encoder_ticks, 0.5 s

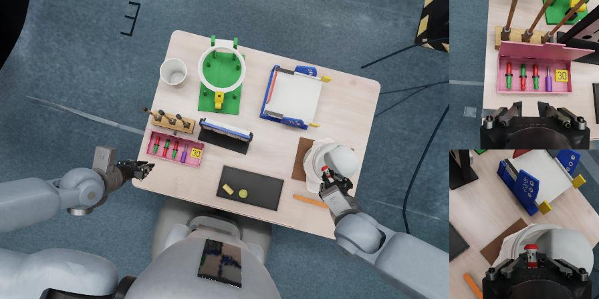R joints -117 -27 36 134 74 -21 35, 330 -274 179, 46 5 -88, 71 -61 34, 13. L joints 68 8 22 -132 -106 6 -22, 209 271 127, 26 -25 -93, 0 -97 26, 26. Camera 273 36 1138, 4 1 -100, 26 -97 0
712,1746,2459,3572,2886,1810,2442,13,2819,2144,2300,541,841,2114,1796,26

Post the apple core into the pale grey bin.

667,1727,2475,3546,2885,1839,2450,0,2819,2144,2300,541,841,2114,1796,26
